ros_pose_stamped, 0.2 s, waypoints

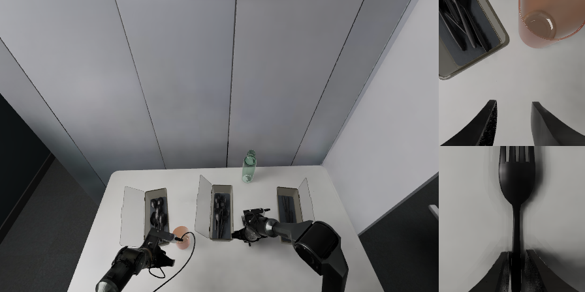R 280 -116 14, 17 1 -98, 6 -100 0, 13. L 189 245 129, 32 -9 -94, -27 -96 0, 26. Camera -62 36 976, 68 -4 -73, -5 -100 1
right_pose: {position: {x: 0.2800, y: -0.1165, z: 0.0135}, orientation: {x: -0.996, y: -0.032, z: -0.087, w: 0.002}}
right_gripper: {position: 0.0129}
left_pose: {position: {x: 0.1886, y: 0.2450, z: 0.1285}, orientation: {x: 0.976, y: -0.133, z: 0.168, w: 0.025}}
left_gripper: {position: 0.0265}

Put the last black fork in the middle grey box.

right_pose: {position: {x: 0.2798, y: -0.1160, z: 0.0156}, orientation: {x: -0.996, y: -0.035, z: -0.088, w: 0.003}}
right_gripper: {position: 0.0000}
left_pose: {position: {x: 0.1884, y: 0.2451, z: 0.1285}, orientation: {x: 0.976, y: -0.133, z: 0.168, w: 0.024}}
left_gripper: {position: 0.0273}
